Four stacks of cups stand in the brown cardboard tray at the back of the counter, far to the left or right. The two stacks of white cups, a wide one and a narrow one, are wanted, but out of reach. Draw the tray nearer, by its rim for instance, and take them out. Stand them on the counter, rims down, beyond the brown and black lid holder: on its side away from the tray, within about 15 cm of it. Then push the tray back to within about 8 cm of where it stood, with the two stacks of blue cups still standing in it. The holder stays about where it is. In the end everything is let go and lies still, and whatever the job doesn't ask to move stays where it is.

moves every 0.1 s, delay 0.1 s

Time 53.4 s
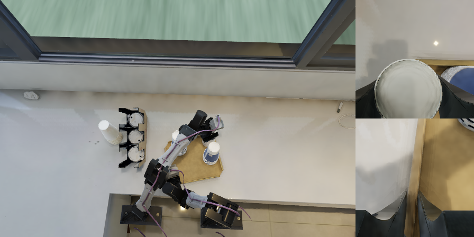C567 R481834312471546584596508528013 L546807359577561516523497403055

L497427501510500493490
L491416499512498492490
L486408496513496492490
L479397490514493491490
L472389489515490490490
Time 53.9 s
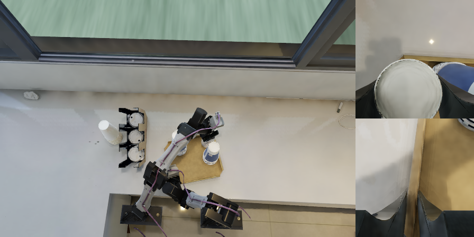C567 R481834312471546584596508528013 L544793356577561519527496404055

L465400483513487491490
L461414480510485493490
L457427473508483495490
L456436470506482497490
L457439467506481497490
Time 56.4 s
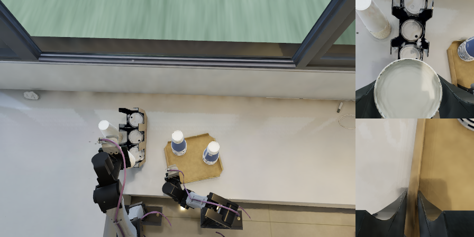C567 R481834312471546584596508528013 L427738319489557582599498514055

L441482498507492509490
L443493501506495508490
L444506506503496507490
L459522511502502506490
L470531514501507506490
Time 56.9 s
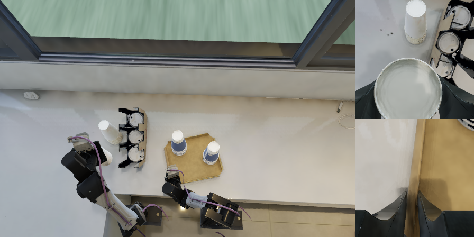C567 R481834312471546584596508528013 L400742323474555580595499531055

L490536517502514507490
L504535520503519509490
L511539521503521509490
L511542522503522508490
L510552523501521506490
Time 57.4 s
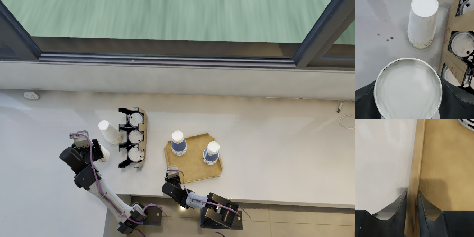C567 R481834312471546584596508528013 L395766333486556582599500517055

L507560524500520504490
L506560522500517504490
L505558518500515503490
L507544513501512504490
L506532511503511505490
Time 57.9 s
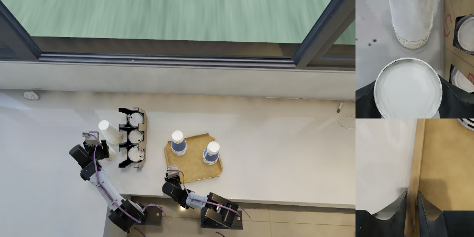C567 R481834312471546584596508528013 L395794341499559580600498503055

L506524507503509505490
L505521503503507505490
L505519501502505504490
L504517500501504504490
L503510500500504504490
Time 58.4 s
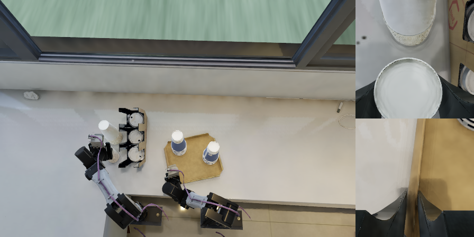C567 R481834312471546584596508528013 L395807342501560580600497500055

L501505499500503504490
L501502499500503504490
L501502499500503504490
L501502499500503504526
L501502499500503504526
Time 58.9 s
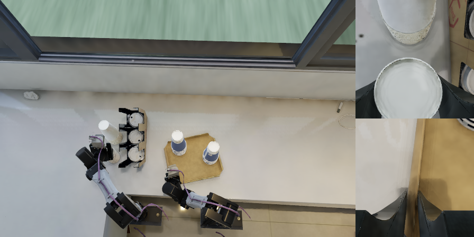C567 R481834312471546584596508528013 L396808342502560580600497500057

L501501499500503504522
L500499500501502504500
L500497501501502504500
L501497501501502503500
L500496501501501503500
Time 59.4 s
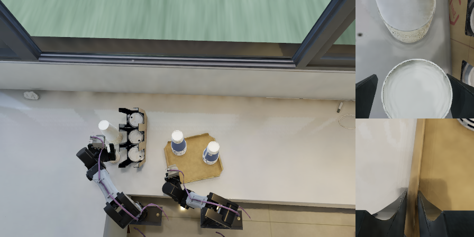C567 R481834312471546584596508528013 L396809341502561579600498499080

L500496501501501503500
L500496500
L500496500
L500496500
L500496500
L500496500
L500496501
L500495501
L500495500
L500495500
L500495500
R505498503 L501489495
R510495506 L502483490
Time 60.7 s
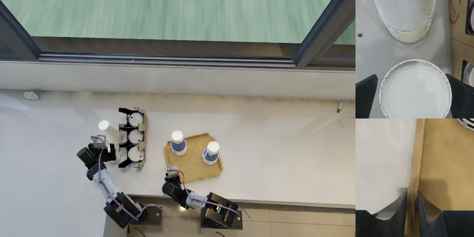C567 R481834312471546584596508528013 L396809341502561579600500498080

R519491511500501500490 L502474483
R529488516500502500490 L501465480502501502500
R538490521500502499490 L495456478504500503500
R543494524501502498490 L490446480506501504500
R545498525501501497490 L488445483507502505500
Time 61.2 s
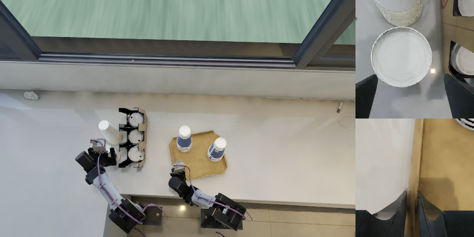C567 R493831319476547585597511522012 L398802331503565576600497499080

R544498525 L487448485507502505500
R542497524501498498490 L490457489507503505500
R540497523501497498490 L492464492506502504500
R538497522501497498490 L495473497506502504500
R538497522501496499490 L496478500506502503500
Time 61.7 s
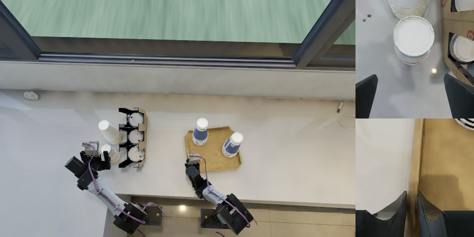C567 R514831330483548586599509514012 L395791326502563577600498498080

R538496522502496499490 L497482501505502503500
R537496522502496500490 L497483501504501502500
R536496521502495500490 L497484501504501502500
R535497522502495499490 L497484501504500502500
R534497523501495499490 L497485501504500502500
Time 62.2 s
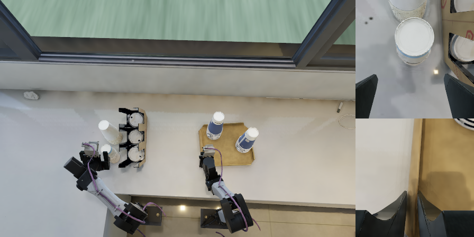C567 R535831339489548587599509508012 L395790326503563578600499497080

R533495526502495500490 L497485501504500502500
R533491529503495501490 L497485501504500502500
R535492528503495501490 L497485501504500502500
R535491528503495501490 L497485501504500502500
R535491528504495500490 L498486501504500502500
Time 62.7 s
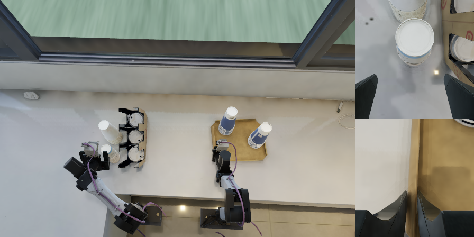C567 R554833347492550586599510503012 L395789326502562579600500497080

R536491528504495500490 L499490500
R537491528504495500490 L500495500
R538490528504496500490 L500497500
R539490527504496500490 L500498500
R540490526504496500490 L499498500
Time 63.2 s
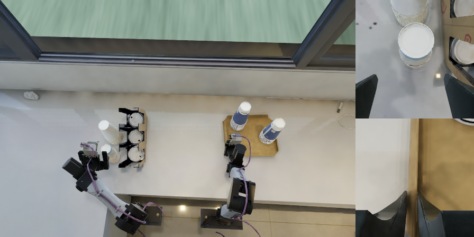C567 R572833355495550586599510500012 L395787326502560580600501497080

R541490526505496500490 L499498500
R541490526505497499490 L499498500
R541489526505497499490 L499498500
R542489525505497499490 L499498500
R544489525505497499490 L499498500
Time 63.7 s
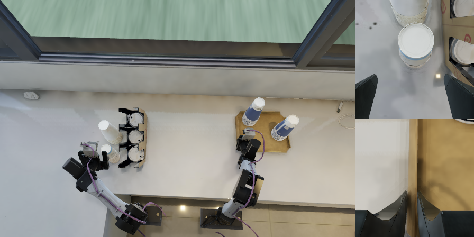C567 R592834362499551586599511495012 L395787326502560580600501497080

R545489524505497499490 L500498500
R545488524505497499490
R545489522505497499490
R545489522505497499490
R545490521506497499490
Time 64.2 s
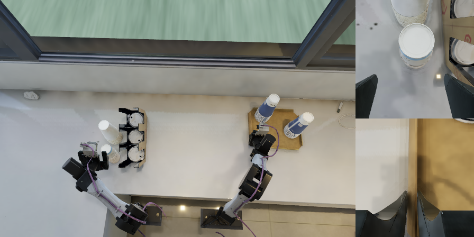C567 R612834368503551586599511490011 L395787326502560580600501497080

R546490521506497498490
R546491520505497498490
R546492520505497498490
R544493519505497498490
R542494517505498498490
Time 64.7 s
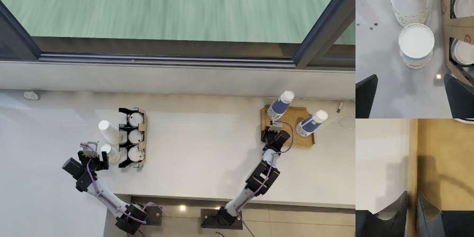C567 R631834374506550586598511487011 L395787326502560580600501497080

R535495515504497498490
R530495513504497499490
R523496510504497498490
R519496508504497498490
R512496506503497499490
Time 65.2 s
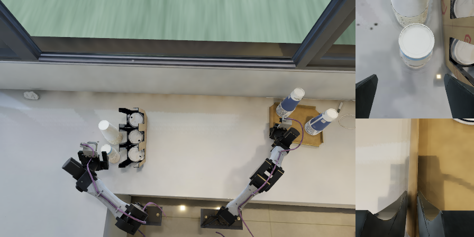C567 R643834377508549587598511485011 L395787326502560580600501497080

R508496505503496499490
R505496503503496499535
R504496503503496498535
R503497502503497500526
R499502500502498503500
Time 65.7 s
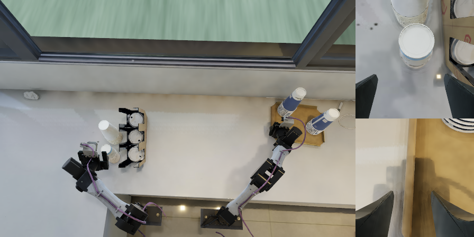C567 R645832378509548587599506487045 L395787326502560580600501497080

R497494498501498504500
R497486496501498504500
R497472493501498504500
R498454492503498503500
R495439486505499502500
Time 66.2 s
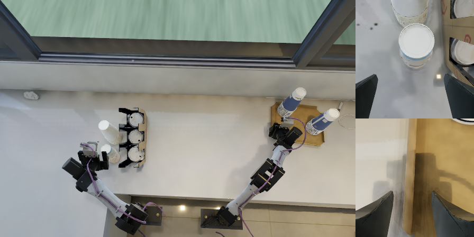C567 R644832376507552585599509486045 L395787326502560580600501497080

R492431481507500500500
R481444466506501501500
R470468452503503504500
R464489444501504506500
R463497441500506507500
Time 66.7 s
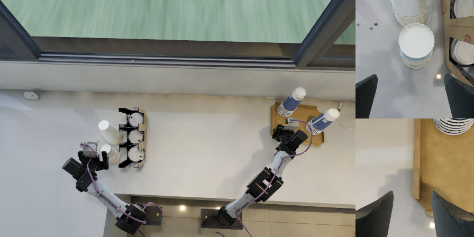C567 R639811362514547587598503482045 L395787326502560580600501497080

R463496441501506507500
R464492443502506507500
R468492450502506507500
R470495457502505507500
R476499469502503507500
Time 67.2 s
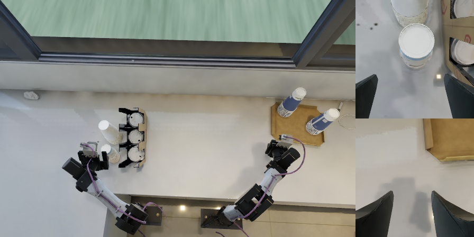C567 R626807341522547586596503473045 L395787326502560580600501497080

R480502477502502507500
R485504487502501507500
R488505492501500507500
R490505496501499507500
R490504497501499508500
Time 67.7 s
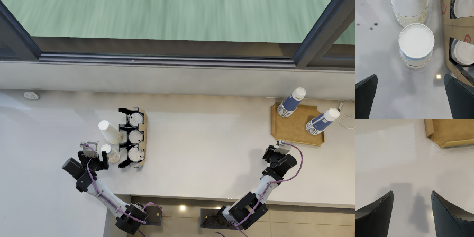C567 R624807336525546585596503471045 L395787326502560580600501497080

R490504497501499508500
R490504497501499507500
R491504497502499507500
R491504497502499507500
R490504497502499507500
R490504498502499507500
R490504498502499507500
R490504497502499507500
R490504497501499508500
R489504497501499508500
R490504497502499507500
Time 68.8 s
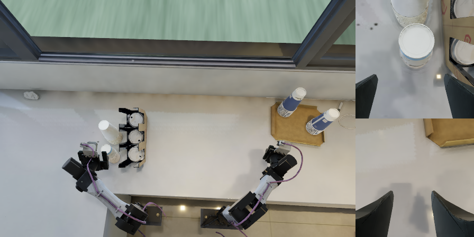C567 R624807335525547585595503470045 L395787326502560580600501497080

R490503498502499507500
R490504498502499507500
R490504498502499507500
R490504497502499507500
R489504497501499507500
R489504497501499507500
R489504497501499507500
R489504498502498508500
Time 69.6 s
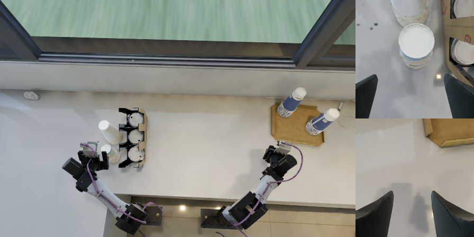C567 R624807335525546585595503470045 L395787326502560580600501497080

done
